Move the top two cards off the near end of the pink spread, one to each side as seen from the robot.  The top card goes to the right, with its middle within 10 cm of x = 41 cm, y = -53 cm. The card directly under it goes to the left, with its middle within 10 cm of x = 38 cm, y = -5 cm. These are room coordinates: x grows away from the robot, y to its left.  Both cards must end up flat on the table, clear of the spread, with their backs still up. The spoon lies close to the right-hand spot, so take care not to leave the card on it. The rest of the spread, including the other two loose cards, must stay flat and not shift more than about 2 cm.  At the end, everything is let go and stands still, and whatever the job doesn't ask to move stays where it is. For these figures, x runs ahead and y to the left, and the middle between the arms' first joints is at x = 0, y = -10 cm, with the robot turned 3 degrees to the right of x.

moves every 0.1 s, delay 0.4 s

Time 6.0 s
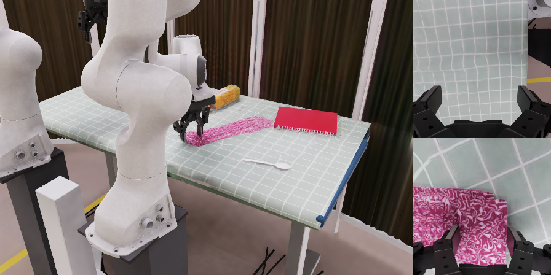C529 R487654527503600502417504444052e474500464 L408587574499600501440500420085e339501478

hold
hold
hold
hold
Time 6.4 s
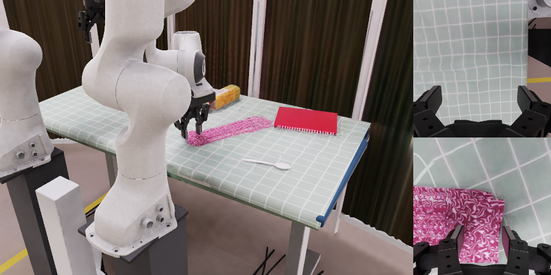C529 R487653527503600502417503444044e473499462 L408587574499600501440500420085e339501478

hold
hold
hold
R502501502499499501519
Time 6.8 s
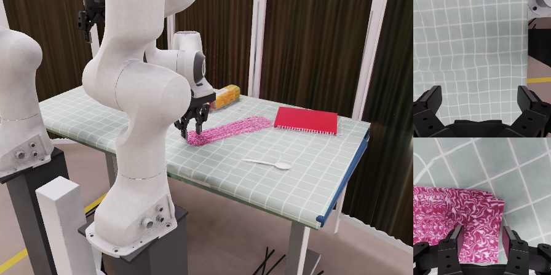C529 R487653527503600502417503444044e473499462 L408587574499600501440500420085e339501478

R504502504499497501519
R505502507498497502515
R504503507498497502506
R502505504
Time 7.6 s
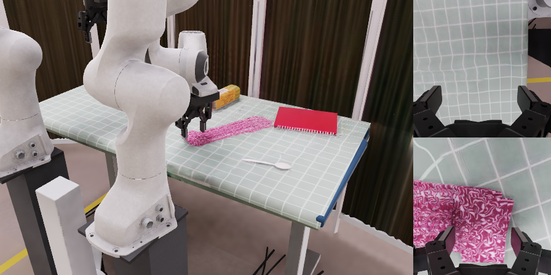C529 R489653529500600500420500441063e475500463 L408587574499600501440500420085e339501478

hold
R498500499
R497500498
R496500497
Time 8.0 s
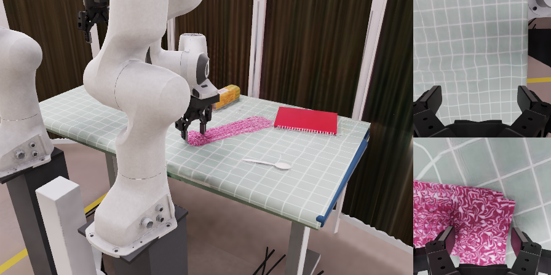C529 R489655528500600500420500440063e476500465 L408587574499600501440500420085e339501478

R496500497
R496500497
R496500497
R496499497
R496499497
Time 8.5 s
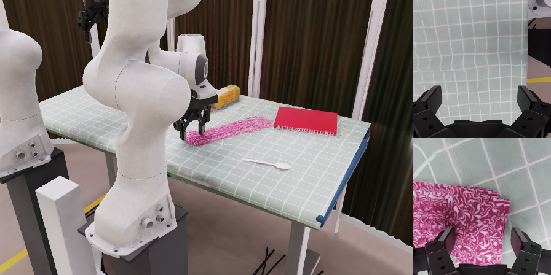C529 R487655528500600499420500440063e476500465 L408587574499600501440500420085e339501478

R497499498
hold
R500496501
R500492501
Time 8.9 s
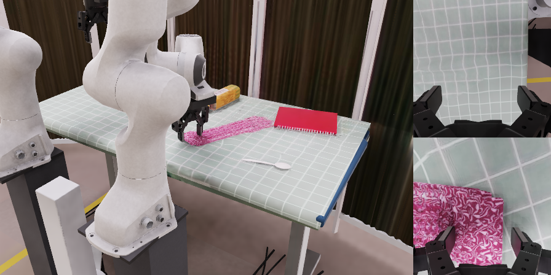C529 R486655526500600499420500440063e475500464 L408587574499600501440500420085e339501478

R502489501501500498500
R504488501502500497500
R502494500
hold
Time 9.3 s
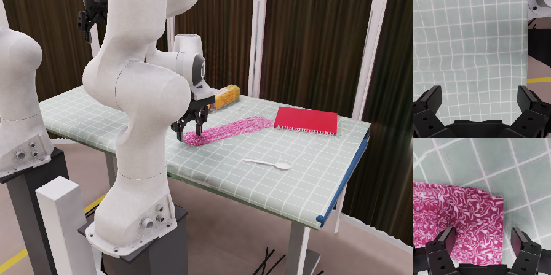C529 R485654526500600500420500440063e474499463 L408587574499600501440500420085e339501478

hold
hold
hold
hold
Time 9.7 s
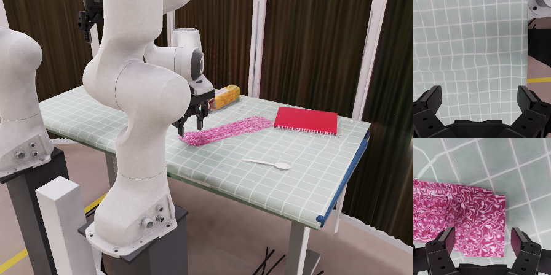C529 R486651527503600502420503440063e472498460 L408587574499600501440500420085e339501478

hold
hold
hold
R501505500500498500500
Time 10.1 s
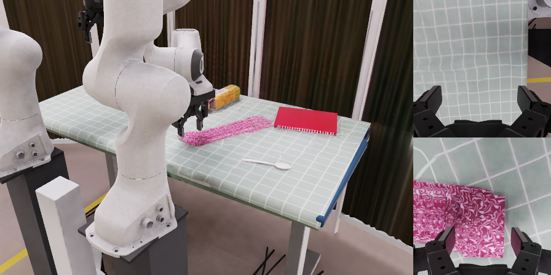C529 R486651527503600502420503440063e472498460 L408587574499600501440500420085e339501478

R501510499500497500500
R501512500
R501510500
R500505501
R500504500
R500502500
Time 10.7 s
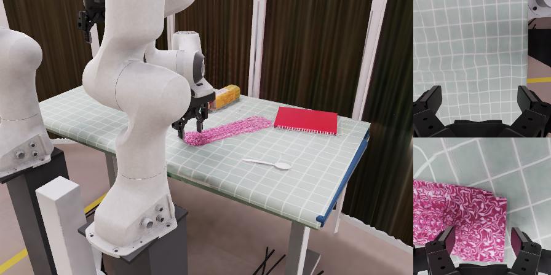C529 R486653526502600502421503438063e473499462 L408587574499600501440500420085e339501478

R500501501
R500501500
hold
R500501500500500500481
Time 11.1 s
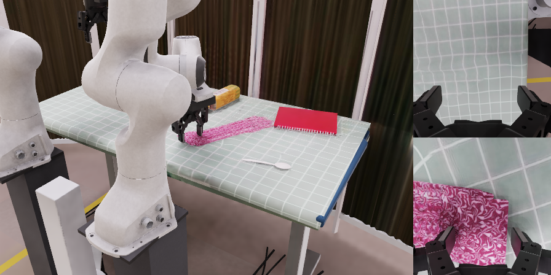C529 R486656526503600502421503438063e475500465 L408587574499600501440500420085e339501478

R500500500500500500481
R500500499500500500485
R498500497499500500492
R499500498499500500492
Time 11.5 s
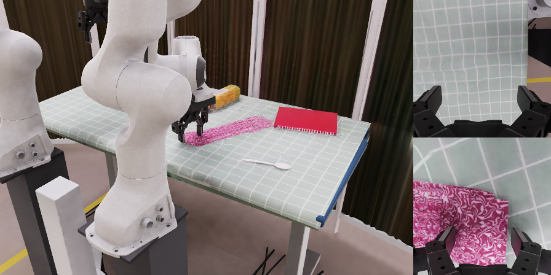C529 R487656527503600502421503438061e475500465 L408587574499600501440500420085e339501478

R499500498499500500492
R499497498
R499494498
R499490498
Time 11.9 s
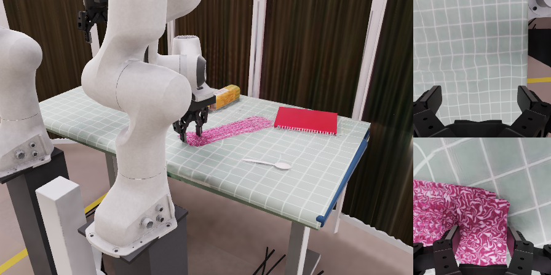C529 R487656527503600502421504438052e475500465 L408587574499600501440500420085e339501478

R500488498
R500493498
R500498498
hold
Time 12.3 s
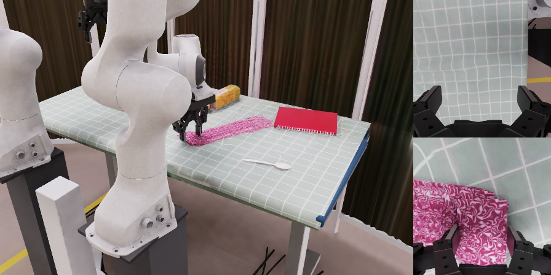C529 R486655527503600502421503438052e474500464 L408587574499600501440500420085e339501478

hold
hold
hold
hold
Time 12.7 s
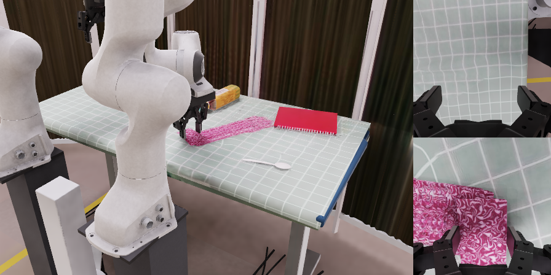C529 R487652527503600502421503438052e473498461 L408587574499600501440500420085e339501478

R509499497
R519499495
R531499492
R535499491
R531500492
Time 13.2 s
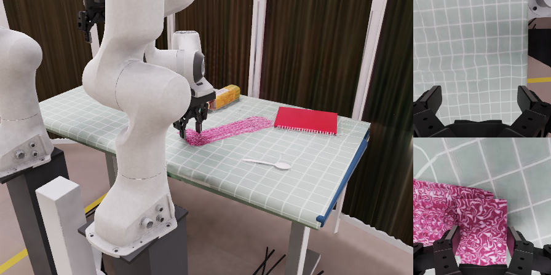C529 R487652526503600501421503438052e473498461 L408587574499600501440500420085e339501478

R531500492
R531501492
R532500492
R532501492
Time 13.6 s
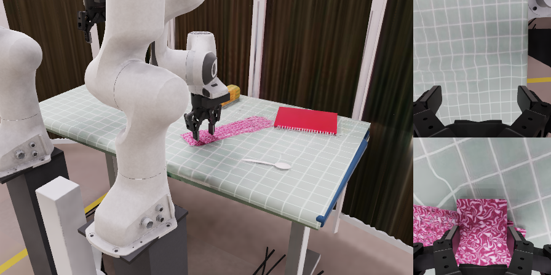C529 R499652523503600502421503438052e476498460 L408587574499600501440500420085e339501478

R531500493
R531500493
R532500492
R532501492
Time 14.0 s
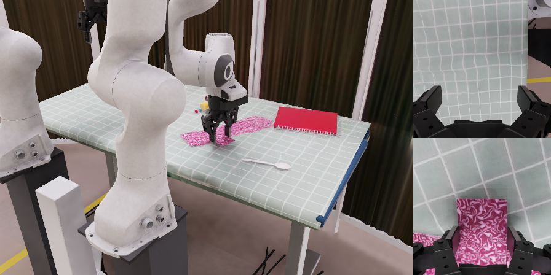C529 R514652519503600502421504438052e481499459 L408587574499600501440500420085e339501478

R531501492
R531501492
R531500492
R531500492
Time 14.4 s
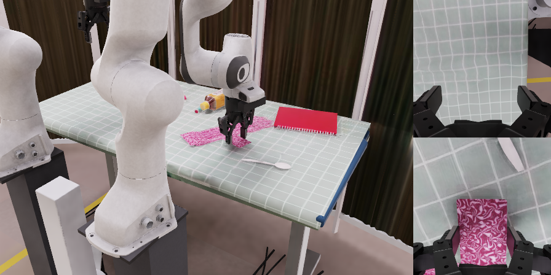C529 R527652515503600502421504438052e485500458 L408587574499600501440500420085e339501478

R527500493
R520501496
R515500497
R511500497
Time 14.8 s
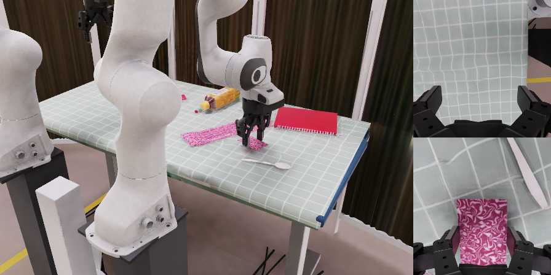C529 R538652512503600502421504438052e489502458 L408587574499600501440500420085e339501478

R509503498
R507505499
R507506499
R506503498
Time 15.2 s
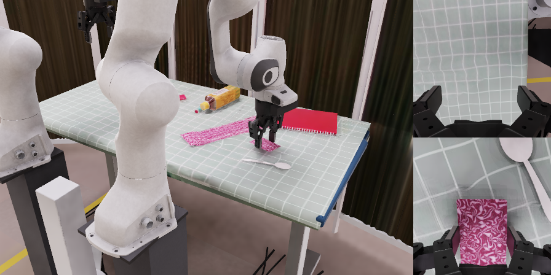C529 R547652510503600502421504438052e493503457 L408587574499600501440500420085e339501478

R505504499
R504506499
R503506500
R502503500
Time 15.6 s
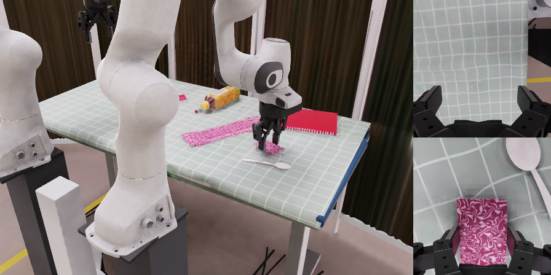C529 R549654509503600502421503438052e495504458 L408587574499600501440500420085e339501478

R501501500
R501501500500500500514
R500501500500500500511
R501501500500500500510
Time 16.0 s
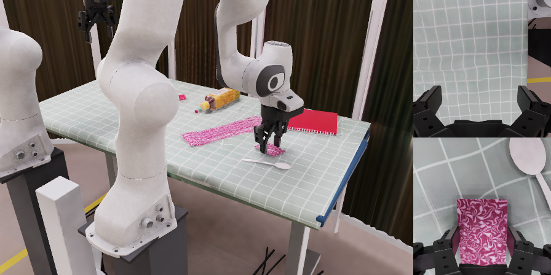C529 R550656509503600502421503438052e497505459 L408587574499600501440500420085e339501478

hold
hold
hold
hold
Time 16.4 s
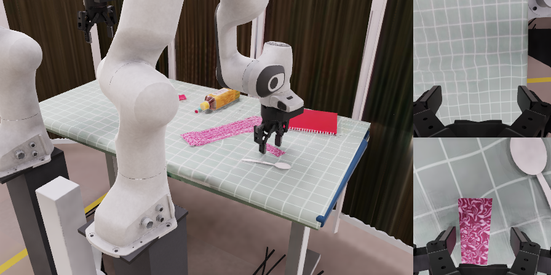C529 R550656509503600502421503438062e497505459 L408587574499600501440500420085e339501478

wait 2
R500496500
R500493500
R491491502
R482491504
R470493507500502500500
R466494509500504500500
R465495509500503500500
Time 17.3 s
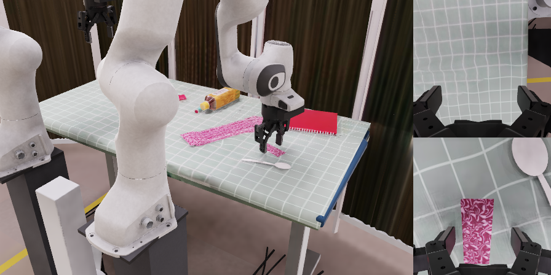C529 R551655509503600502421503438063e496505458 L408587574499600501440500420085e339501478

R466496509500503500500
R467498509500503499500
R467499509500503499500
R466499509
